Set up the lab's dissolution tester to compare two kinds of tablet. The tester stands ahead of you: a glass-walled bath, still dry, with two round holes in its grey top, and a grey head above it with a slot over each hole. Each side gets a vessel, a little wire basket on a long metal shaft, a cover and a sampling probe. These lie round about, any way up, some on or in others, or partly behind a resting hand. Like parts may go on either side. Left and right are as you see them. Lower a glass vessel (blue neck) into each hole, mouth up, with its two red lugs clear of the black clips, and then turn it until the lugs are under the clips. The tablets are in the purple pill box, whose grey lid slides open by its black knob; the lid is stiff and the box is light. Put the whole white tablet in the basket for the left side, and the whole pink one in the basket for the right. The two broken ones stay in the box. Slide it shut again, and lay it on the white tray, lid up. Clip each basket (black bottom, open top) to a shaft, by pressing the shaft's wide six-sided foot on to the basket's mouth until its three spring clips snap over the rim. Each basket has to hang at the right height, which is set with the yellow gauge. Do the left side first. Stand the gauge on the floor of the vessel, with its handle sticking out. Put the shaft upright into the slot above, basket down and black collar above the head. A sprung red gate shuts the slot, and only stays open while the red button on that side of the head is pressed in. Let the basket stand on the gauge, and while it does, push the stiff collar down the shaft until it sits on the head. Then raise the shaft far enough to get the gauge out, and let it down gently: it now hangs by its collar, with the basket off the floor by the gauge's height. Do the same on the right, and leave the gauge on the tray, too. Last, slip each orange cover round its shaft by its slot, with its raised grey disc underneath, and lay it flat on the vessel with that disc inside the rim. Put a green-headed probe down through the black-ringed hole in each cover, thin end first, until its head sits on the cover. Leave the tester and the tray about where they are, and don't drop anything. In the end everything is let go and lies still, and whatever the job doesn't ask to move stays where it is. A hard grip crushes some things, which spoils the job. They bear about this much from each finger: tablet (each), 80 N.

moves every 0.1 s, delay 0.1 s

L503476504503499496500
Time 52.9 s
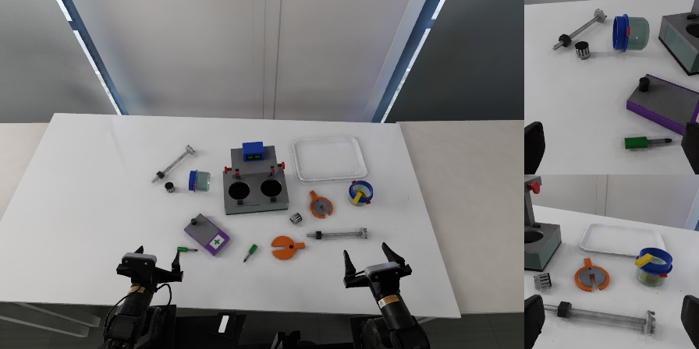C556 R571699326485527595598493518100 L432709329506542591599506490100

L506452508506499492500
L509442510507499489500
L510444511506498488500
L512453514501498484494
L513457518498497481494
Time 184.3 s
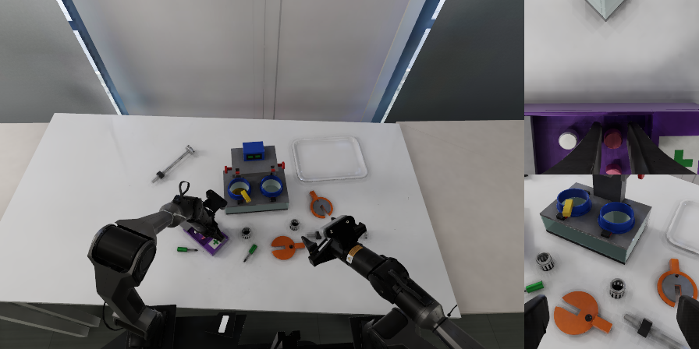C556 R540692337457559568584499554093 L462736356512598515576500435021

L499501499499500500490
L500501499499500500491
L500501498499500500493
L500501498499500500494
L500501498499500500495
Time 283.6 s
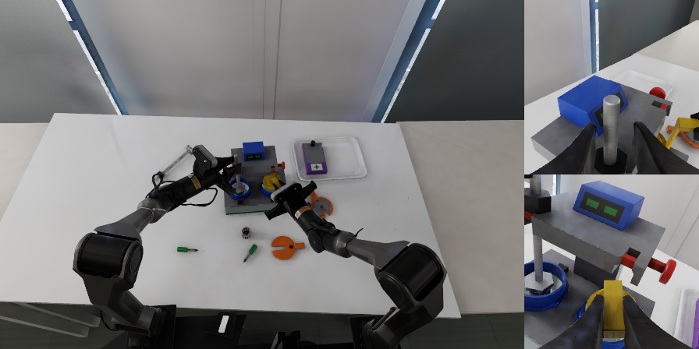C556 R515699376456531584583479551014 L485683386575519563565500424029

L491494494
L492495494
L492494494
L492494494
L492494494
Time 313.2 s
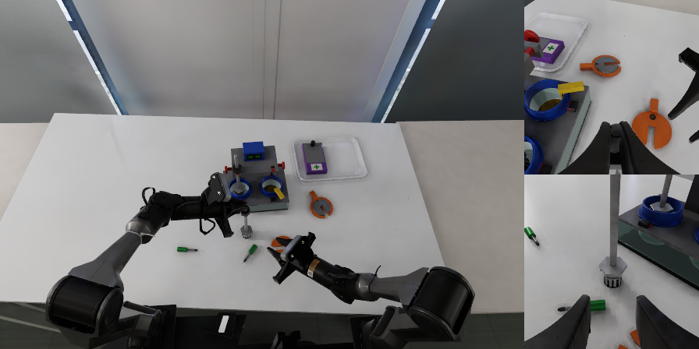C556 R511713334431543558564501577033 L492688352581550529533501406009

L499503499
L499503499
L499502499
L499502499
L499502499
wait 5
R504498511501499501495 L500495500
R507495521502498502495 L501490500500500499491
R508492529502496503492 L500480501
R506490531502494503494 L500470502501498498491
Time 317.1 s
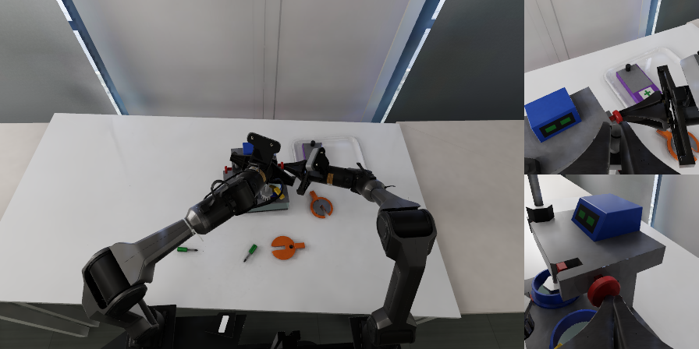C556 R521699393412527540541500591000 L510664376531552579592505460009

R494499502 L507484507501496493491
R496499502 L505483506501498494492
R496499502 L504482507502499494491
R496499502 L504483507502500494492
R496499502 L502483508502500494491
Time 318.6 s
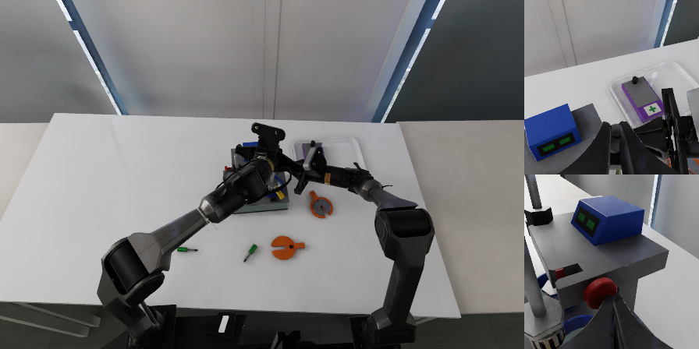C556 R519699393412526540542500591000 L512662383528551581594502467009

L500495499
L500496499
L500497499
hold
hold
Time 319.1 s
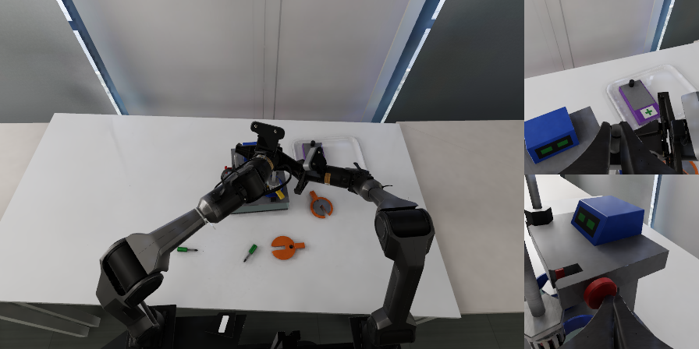C556 R519699393412526540542500591000 L512660383529550581594500466009

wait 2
R498500500 L500501501
R497500499 L500501502501500500492
R497500499 L500501503
R498500499 L499502504
L498503505
L497504505
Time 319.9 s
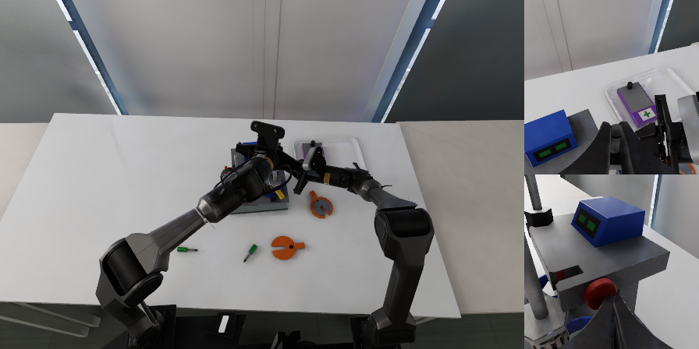C556 R519699393412526540542500591000 L512659383530549582594499465009

L498504507
L499504508501500501492
L499504510
L500505511
L500506511
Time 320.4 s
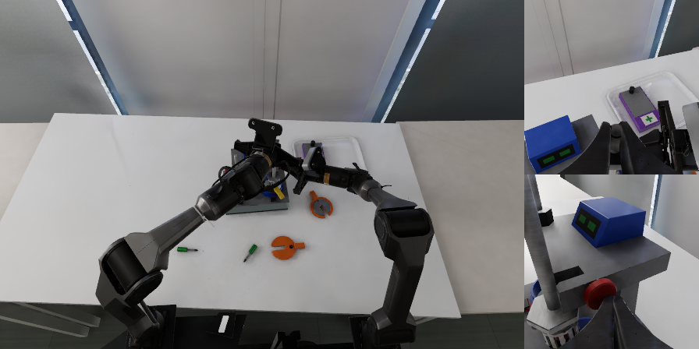C556 R518699393412526540542500591000 L511659385530548582594499466009

L501507511
L501507511
L501506511
L501506508
L502507505
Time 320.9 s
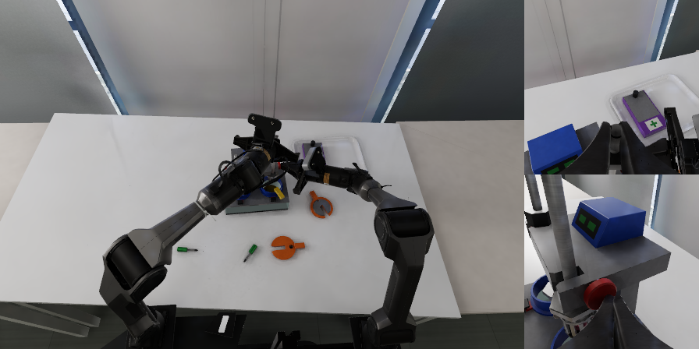C556 R518699393412526540542500591000 L511659389530548583594500466009

L502507503
L502507503
L502506503
L502506503
L502505502
L501504501
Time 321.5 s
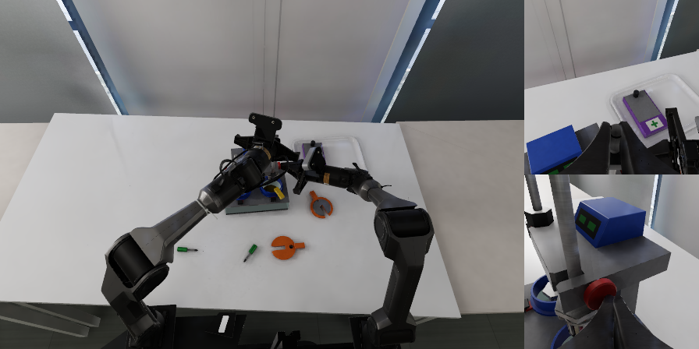C556 R518699393412526540542500591000 L511660390530548582594500466009

hold
hold
hold
R507500501500500500507 L500500500500500500507
R515500502
R521500503 L500508500
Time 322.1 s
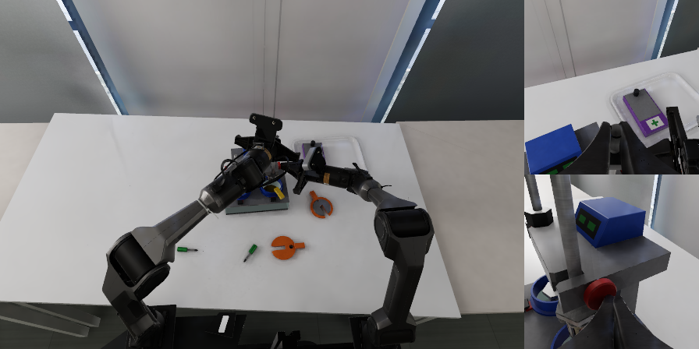C556 R519699393412526540542501591000 L511660390530549582594500466010

R524500503 L501516499
R523500503 L501523499
R523500503 L501526499
R519501504 L502525498
R515501505 L503525498
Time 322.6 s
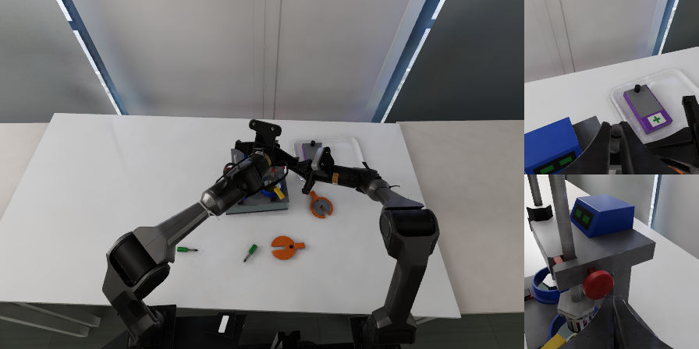C556 R525699393412526539541501591000 L511666390530549582594500466010

R510501505 L502526498
R508501505 L501527498
R508501505 L501524498
R508501505 L501521498
R507501505 L501516498
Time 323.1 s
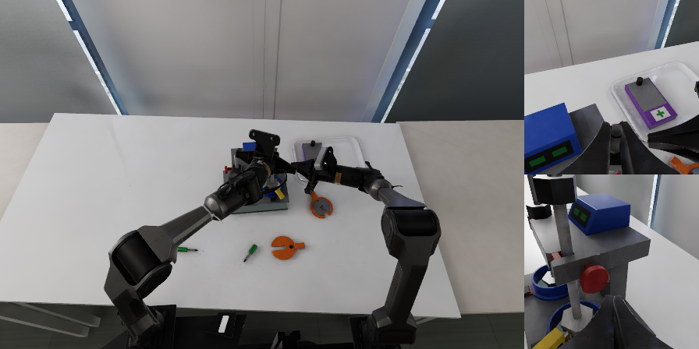C556 R527699394412526539541500591000 L511675390530548582594499466010

R504501503 L501514498
R502501501 L501511498
L501508498
L500507498499501502514
L501507497499501502506
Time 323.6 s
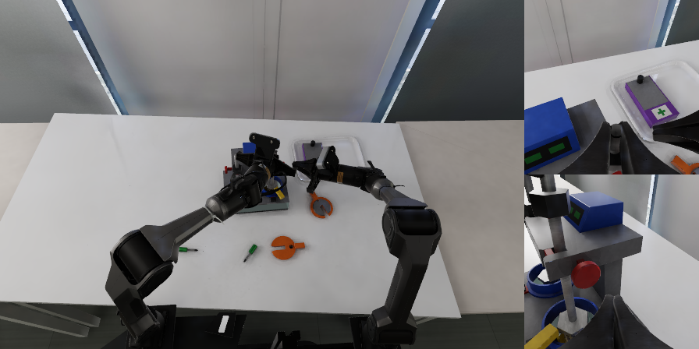C556 R528699394412526540541500591000 L511677390530548583594499466012

L501507497
L499508497
L498507498
L498507498
L498505499
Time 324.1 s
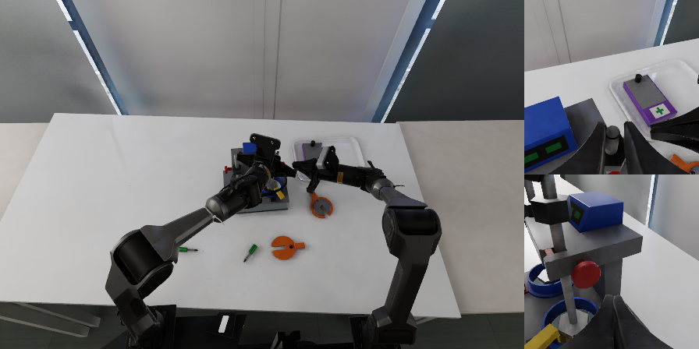C556 R528699394412526540541500591000 L512678390531548582594499465016

L498507500
L498510500
L499512501
L500512501
L502511501
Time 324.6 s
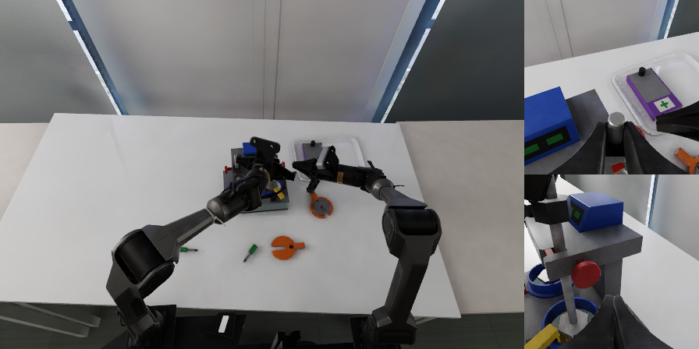C556 R528699394412526540541500591000 L511681390529549582594501466016

L502512500
L502515500
L502519499
L501521499
L501524499497500500500
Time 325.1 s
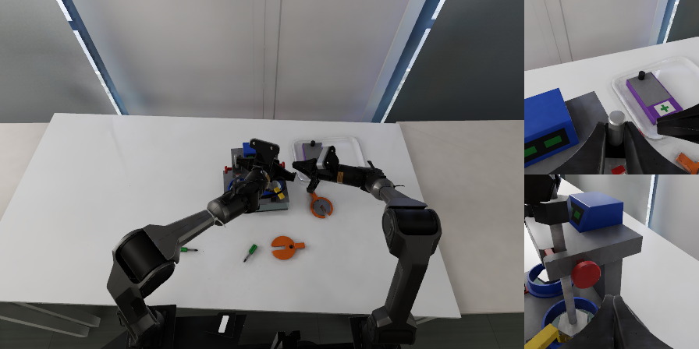C556 R528699394412526540541500591000 L511682390530546584594501466016

L501523499496500501500
L500523499496500501500
L500523499497500501500
L500523499497499501500
L499524499497499501500
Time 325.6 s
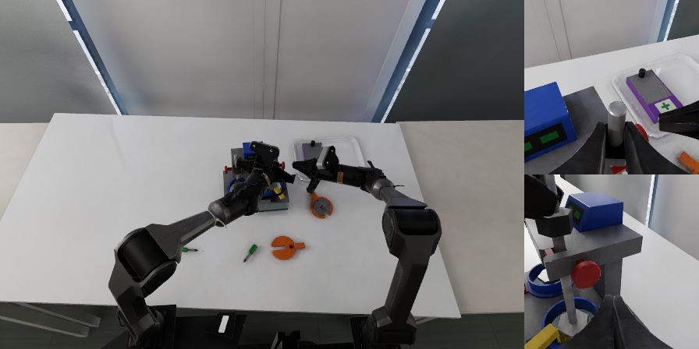C556 R528699394412526540541500591000 L511685390530546584594501466016

L499522499497499501500
L499519499497499501500
L499517499496499501500
L499517499496500501500
L499516498496500501500
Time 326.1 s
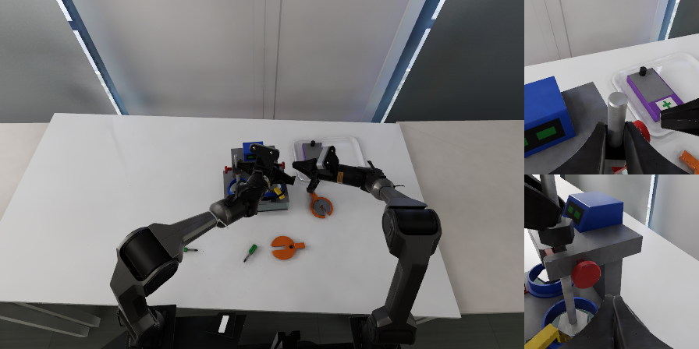C556 R528699394412526540541500591000 L511686390530546584594501466016

L499516498497500501500
L500514498497500501500
L499510499
L499506499
L499505499
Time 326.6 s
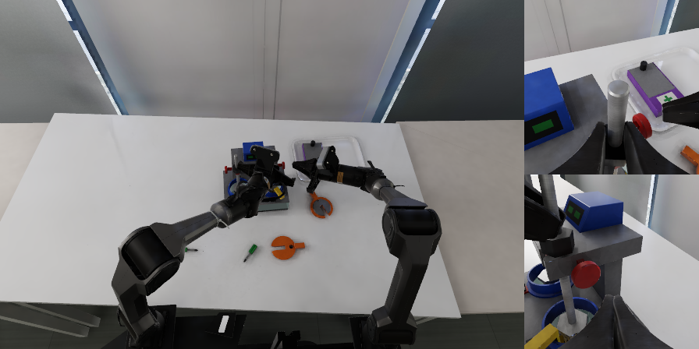C556 R528699394412526540541500591000 L511689390530547583594501466016

L500505499
L500505499
L500505499
L500504500
L499504500
L499504500
L500504499
L500504499
L500504499
L500504500
L500504500
L500504499
R503499486497505503514 L500504499499500500495
R507497472495509507507 L500504499499500500495
R507495474496509507500 L500504499499500500495
R509493473498512508500 L501504499499500500495
R511494469497514508505 L500504499499500500495
R509495474498512507506 L499504499499499500495
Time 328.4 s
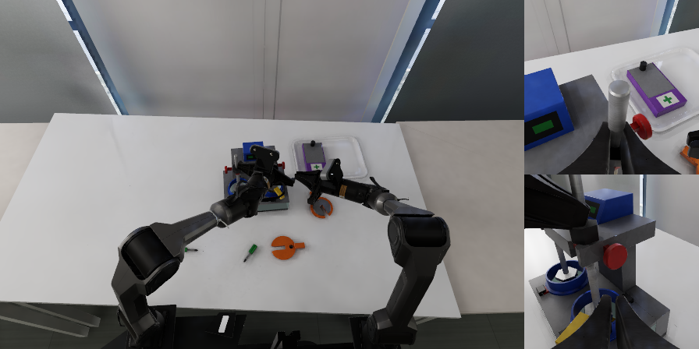C556 R530700384415523547550511586005 L511689390530547583594501465010

R509497473498513506509 L500500499499500500495
R510499469498516506506 L500495499499500500495
R507499474499513505500 L500495500500500500507
R508502474500514503505 L500491500
R509504472501517502505 L500488500
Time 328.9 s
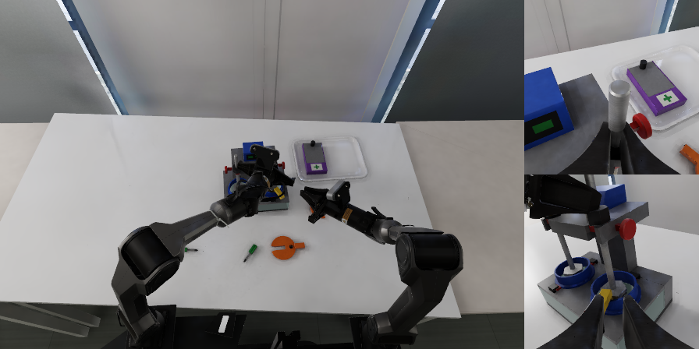C556 R535702371424520562565521573016 L511689390530548582594501465009

R510507474502520499508 L499483500
R509508480504520496506 L499479500
R500509497506518491508 L499473500
R490510509506515488505 L499467500
R479513515504510487507 L499463500503499499500
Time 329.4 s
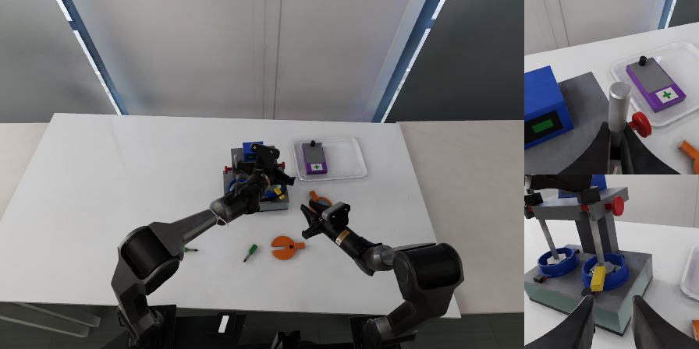C556 R536706363442521579581516556028 L511689390530551581594500465010

R472520517500506487505 L499459500504499498500
R471519515499503489500 L499456500505499498500
R472516515499501492500 L500450501506499497500
R475513515499500494500 L500447501507499497500
R479510514499500496500 L499444501508500496500
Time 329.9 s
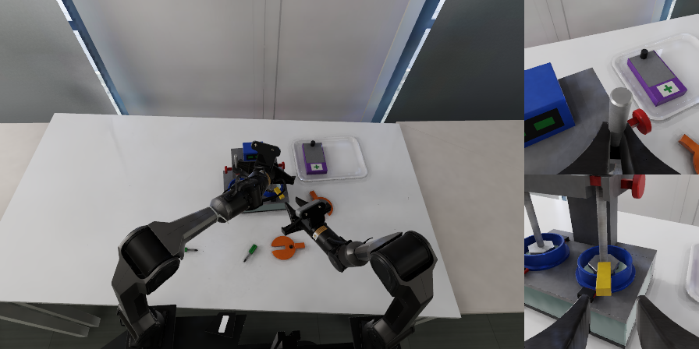C556 R525713369450529582586503551034 L511689390528556578594501466010

R486506509 L500445501509500496500
R492503504 L500440501510500496500
R495501501 L499436502510500495500
R496500501 L499434502510500495500
R497500501 L498437502510500495500
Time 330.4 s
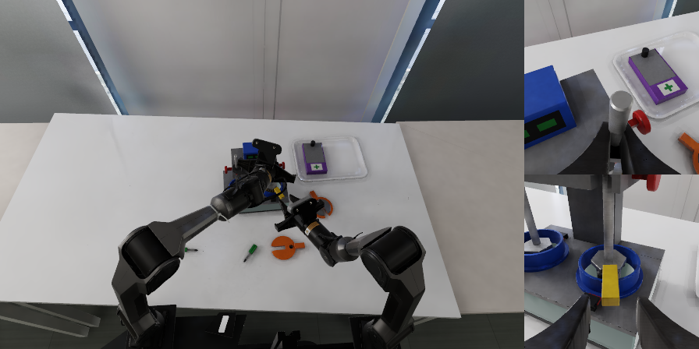C556 R522715372452531582586502550034 L511687390527557578594502466010

R497500501 L499438501510500495500
R498500500 L499439501510500495500
L498439502510500495500
L498438502510500495500
L498439502510500494500
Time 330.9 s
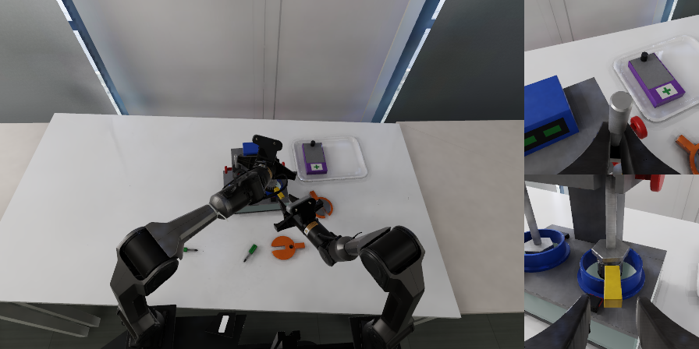C556 R521715372452531582586501551034 L511683390526557578594502466010

L498442501510500494500
L499445501510500494500
L499447501510500495500
L499447501510500495500
L498447502510500495500
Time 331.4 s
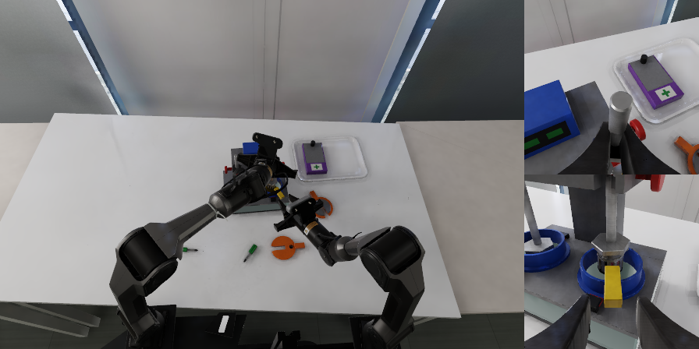C556 R521715372452531582586501551034 L511680390526557578594502467010

L499455501509501495500
L499470501507501497500
L500484502504501499500
L501493503
L501497502
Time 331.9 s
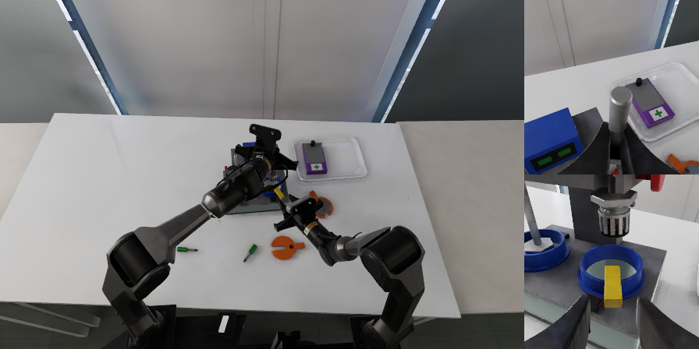C556 R521715372452531582586501551034 L511669389529550582594500466010

hold
hold
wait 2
R497501506
R495502510
R494503512
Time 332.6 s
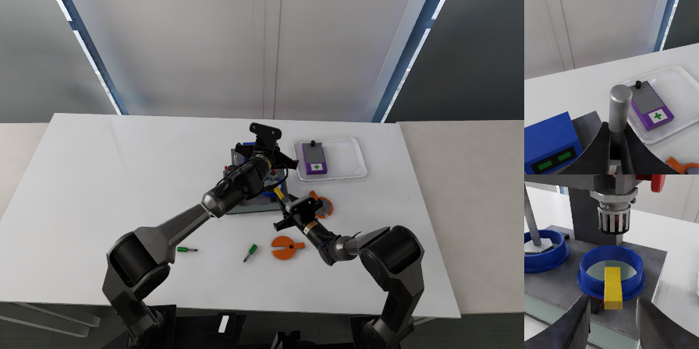C556 R520715373452531582586501551034 L511668390529549582594500466010

R495503508
R497503507
R497503507
R497503507
R497502507
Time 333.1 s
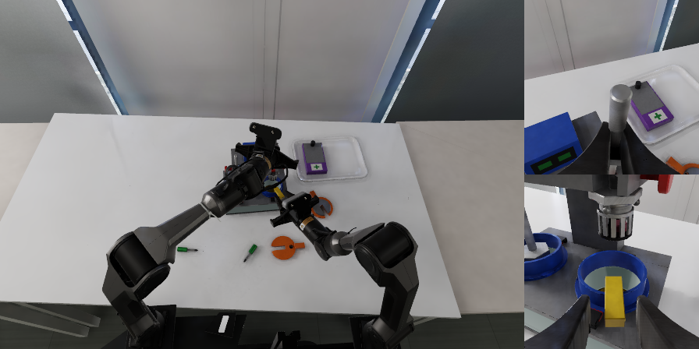C556 R518716376451531582586501551034 L511668390530549582594500466010

R497503507
R498502505
R500502504499500500496
R500501502
R501501502500500500492
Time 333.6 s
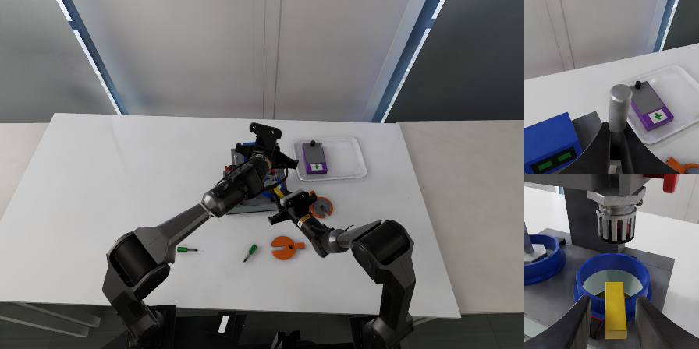C556 R517717378452531582586501551031 L511668390530549582594500466010

R501501502500500500494
R501500501500500500491
R501499501500500501494
R500499501500500501484
R500499501500500500487
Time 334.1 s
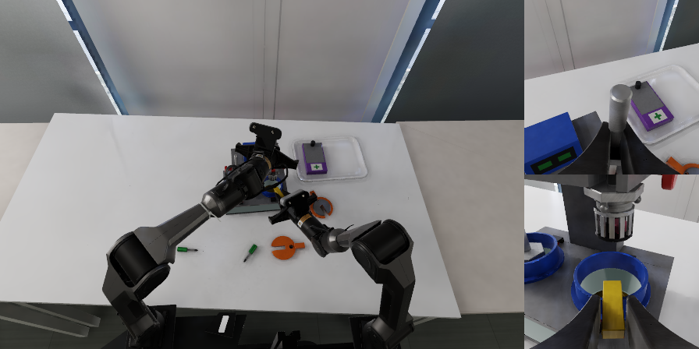C556 R517718379452531582586501550016 L511668390530549582594500466010

R499499500500500500493
R500499500500500500493
R500499500500500500493
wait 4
R501496499
R502492499
R502487499
R501483499
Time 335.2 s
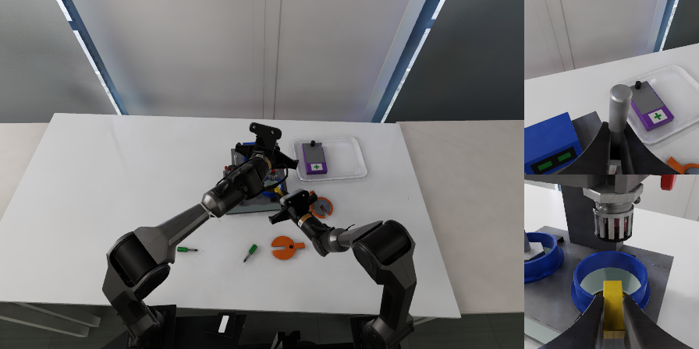C556 R518717379452533581586501550014 L511668390530549582594500466010

R500478499
R500476500
R500476500
R500476501
R500476501
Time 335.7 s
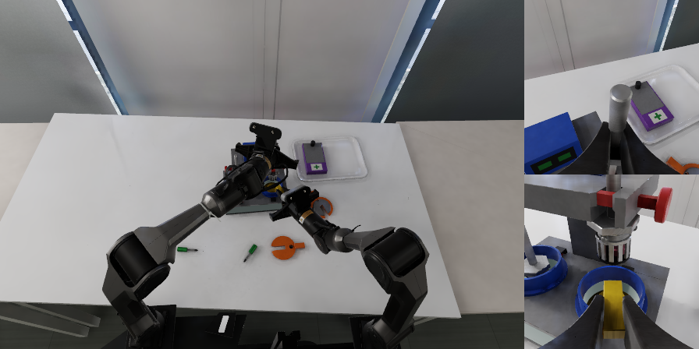C556 R518711378452533581586501551014 L511668390530549582594500466010

R500475501
R500475501
R500476501
R500478501
R500480501503500501490
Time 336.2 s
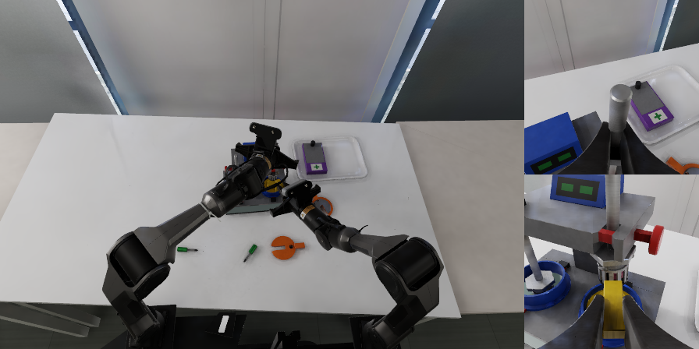C556 R518704378452534581586502551014 L511668390530549582594500466010

R500484501503500501490
R500488501503500501490
R499490502503500501490
R499490502503500501490
R502490497503500502490
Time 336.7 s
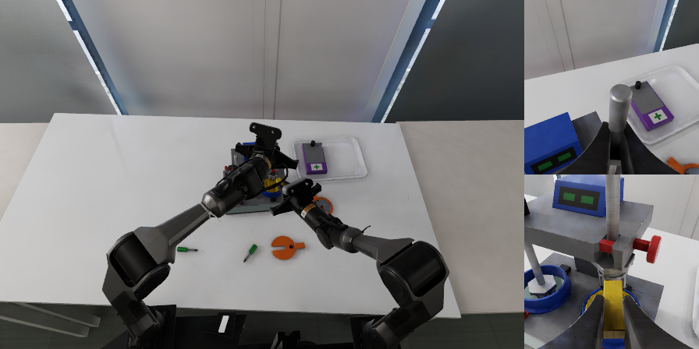C556 R518702378452534581586502551014 L511668390530549582594500466010

R505491491503500502490
R508493487
R510496484
R510497484
R509496484
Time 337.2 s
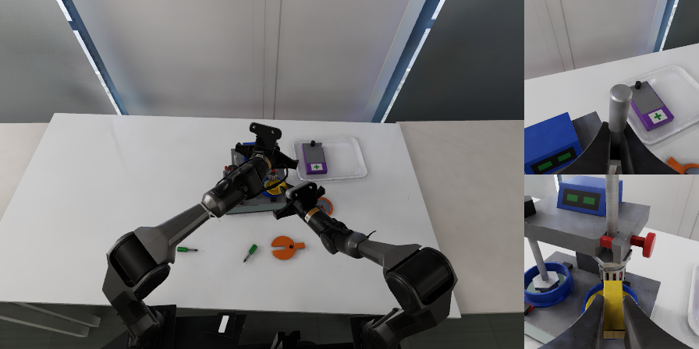C556 R520701374452533581586502551014 L511668390530549582594500466010

R506496489
R505496490
R505495490
R505496490
R503496492
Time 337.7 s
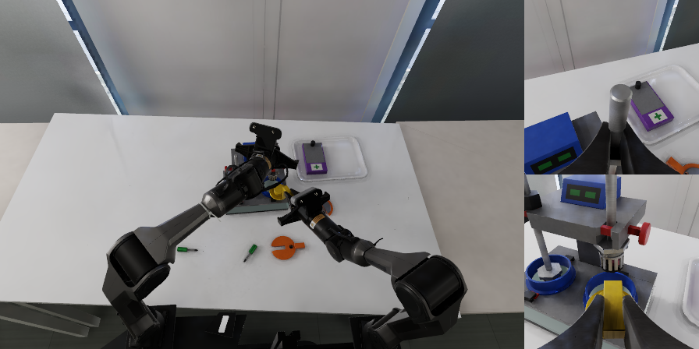C556 R523700369452533581586502551014 L511668390530549582594500466010

R503497493
R503496492
R503496491
R504497491
R502497493
